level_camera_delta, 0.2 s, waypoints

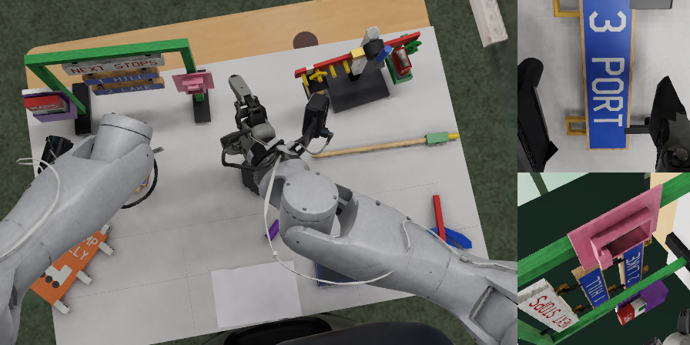R -42 1003 283, -44 45 78, -3 86 -52, 115. L -260 1152 201, -24 97 6, 23 0 97, 55. Camera 1186, 0 99 17, 100 0 0

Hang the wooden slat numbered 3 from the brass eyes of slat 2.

R500500500500500500500 L501507504501501500499
